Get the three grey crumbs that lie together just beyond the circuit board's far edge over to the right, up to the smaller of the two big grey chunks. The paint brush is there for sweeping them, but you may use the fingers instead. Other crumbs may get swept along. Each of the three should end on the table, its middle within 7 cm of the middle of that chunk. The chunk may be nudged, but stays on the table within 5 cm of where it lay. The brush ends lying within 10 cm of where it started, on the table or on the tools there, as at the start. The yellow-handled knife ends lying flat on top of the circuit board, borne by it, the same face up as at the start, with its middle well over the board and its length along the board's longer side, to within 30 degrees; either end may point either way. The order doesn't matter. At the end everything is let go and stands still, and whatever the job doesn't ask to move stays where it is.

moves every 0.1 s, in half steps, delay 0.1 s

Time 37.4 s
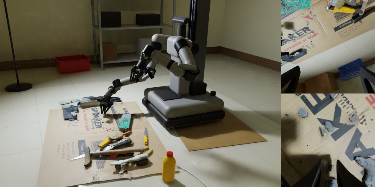C520 R430710724477587456410498543022e521637771 L487625663446582482487471405089e575601631

R523492423
R517494421
R509496450
R508500458
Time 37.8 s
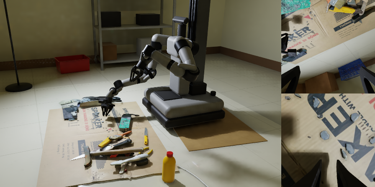C520 R435709712478587455409499542022e522637767 L487625663446582482487471405089e575601631

R504504463
R509506456
R502496465
R493494476
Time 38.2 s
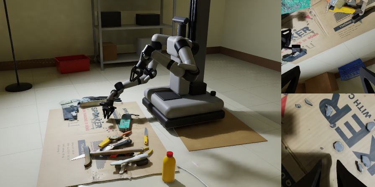C520 R438711704479587455409501542022e522637762 L487625663446582482487471405089e575601631

R493498478
R496500475
R493494476
R491494482
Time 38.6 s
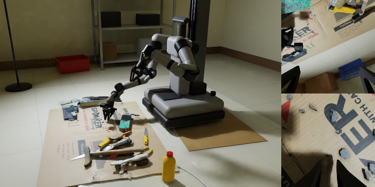C520 R439712701480587455409501542022e522636759 L487625663446582482487471405089e575601631

R493498485
R493500483
R491498484
R488494492
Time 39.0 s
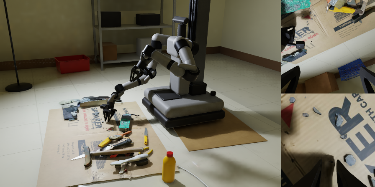C520 R440714698480587455409500542022e521636757 L487625663446582482487471405089e575601631

R487490495
R488490498
R488490498
R488490498
R488492498
R488492498
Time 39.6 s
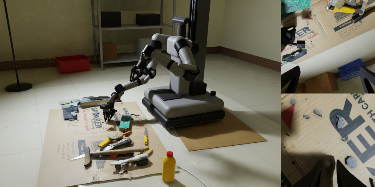C520 R439714697479587455409500542022e521635756 L487625663446582482487471405089e575601631

R491492497
R494496498
R494496498
R494496500
R494496498
R494496500
R494496500
R494496500
R494496500
R494496500
R494496498
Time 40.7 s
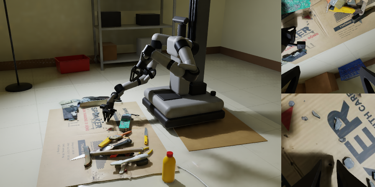C520 R439713697479587455409500542022e521635756 L487625663446582482487471405089e575601631

R499498497
R501498498
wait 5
R500506500
R500510500
R498512499500500500496
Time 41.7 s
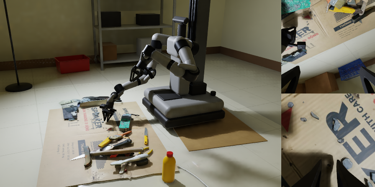C520 R438713697478587455409499542022e520635756 L487625663446582482487471405089e575601631

R496508499
R494504498500500500495
R495502496
R498502499
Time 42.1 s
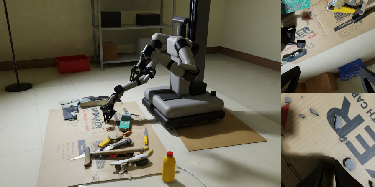C520 R438716697479587455409499542017e520634755 L487625663446582482487471405089e575601631

R504504499
R506506502
R509510503
R510510501
R510510501
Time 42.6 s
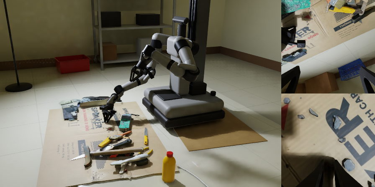C520 R438716697478587455409499542016e520634755 L487625663446582482487471405089e575601631

R510510501498500499485
R510510501498500499485
R513508505
R514510503
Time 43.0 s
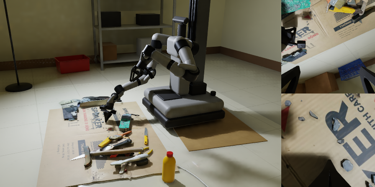C520 R438715697477586455409498542000e520634755 L487625663446582482487471405089e575601631

R513508505e499500497
R511508504e497496497
R509510503e498496495
R508510503e496496492
